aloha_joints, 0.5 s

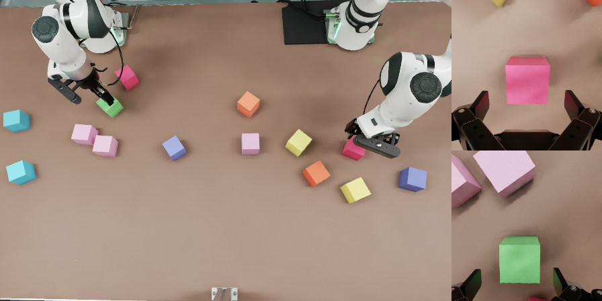R joints -2 -15 20 -168 12 153 46, 323 -442 93, 0 -1 -100, -63 -78 0, 88. L joints -2 10 -6 -137 3 147 15, 498 470 92, 0 0 -100, -41 -91 0, 88. Camera 855 42 1027, -33 -3 -94, -1 100 -3
[-0.030, 0.171, -0.097, -2.390, 0.050, 2.564, 0.260, 1.00, -0.041, -0.266, 0.350, -2.930, 0.205, 2.675, 0.802, 1.00]

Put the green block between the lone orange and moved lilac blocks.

[-0.031, 0.171, -0.097, -2.390, 0.050, 2.564, 0.260, 1.00, -0.113, 0.030, 0.365, -2.902, 0.006, 2.935, 0.942, 0.55]
